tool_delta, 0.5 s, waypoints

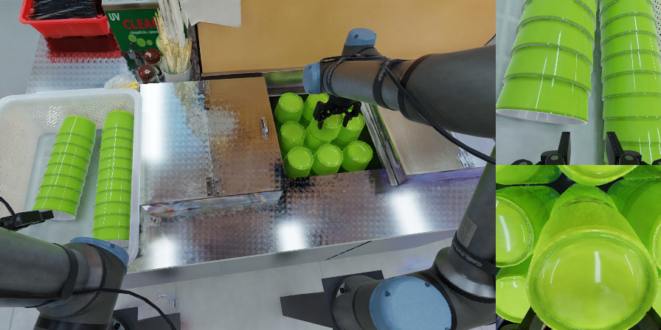R 342 799 545, 4 97 -25, 99 -1 14, 85. L -481 746 196, 44 77 46, 83 -55 12, 35. Camera 878, 6 90 44, 100 -6 0

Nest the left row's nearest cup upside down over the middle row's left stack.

R518499525500500500484 L496499544500499501501
